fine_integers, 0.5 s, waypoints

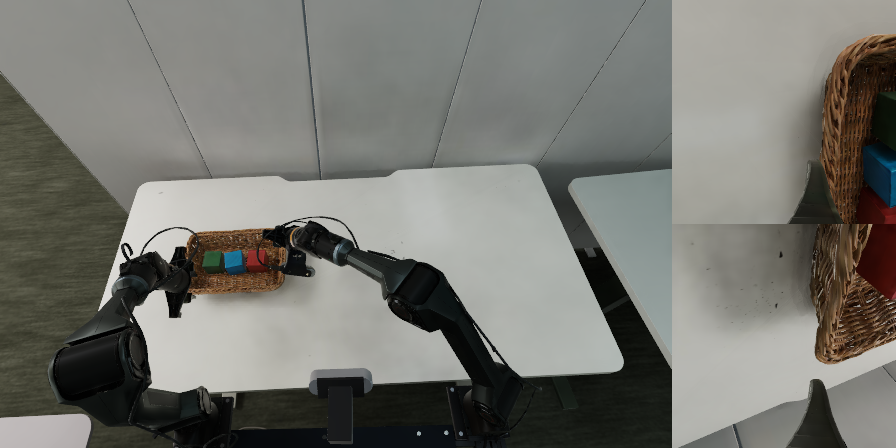R 418 128 133, 50 37 -79, -2 91 42, 48. L 289 368 136, 26 -1 -97, 97 0 26, 48. Camera -91 -4 980, 54 0 -84, -4 -100 -2
41783,12807,13280,1279,25675,5650,4760,28931,36849,13618,20810,20761,2657,4761

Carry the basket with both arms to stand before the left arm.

done
